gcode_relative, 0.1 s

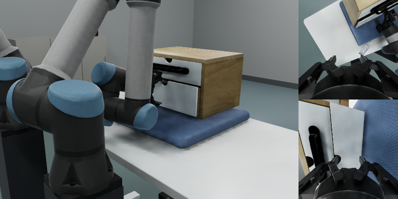R 452 -39 111, 93 4 -38, -38 -2 -93, 75. L 338 244 319, 2 0 -100, -38 -93 -1, 85. Camera -290 -840 396, 62 73 -28, 76 -65 0

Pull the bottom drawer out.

T1 G91 G1 X1.0 Y0.1 Z-2.5 A-0.1 B2.1 C0.1 S75.1
T2 G91 G1 X0.0 Y0.0 Z0.0 A-0.2 B0.0 C9.6 S84.9
